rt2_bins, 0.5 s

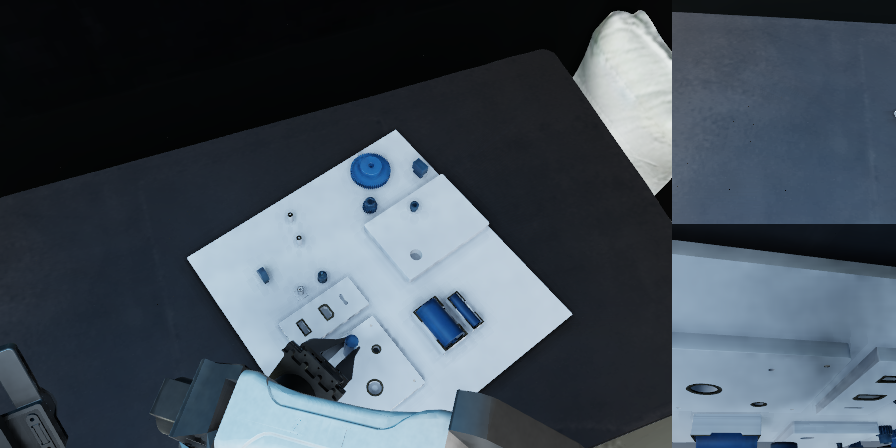R 310 -80 81, 29 -57 -77, 90 43 3, 13. L 330 250 208, 73 0 -69, 1 -100 2, 74. Camera 148 7 755, 42 -18 -89, -37 -93 1

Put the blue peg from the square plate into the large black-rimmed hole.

0 128 128 119 127 128 128 255 128 128 128 128 128 128 1
